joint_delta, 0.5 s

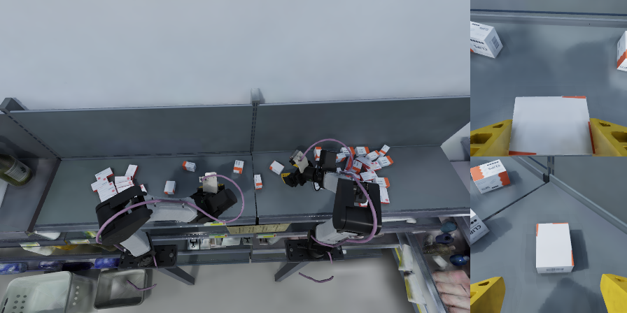R joints -12 85 30 0 -46 -46, 314 -254 58, 54 63 -56, 76 -65 0, 70. L joints -66 93 41 -8 -49 -56, 245 70 60, 82 2 -57, 5 -100 3, 52. Camera -178 -18 953, 54 -1 -84, -4 -100 -1

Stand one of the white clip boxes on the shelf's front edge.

R500500501500500500499 L548574789071782533459
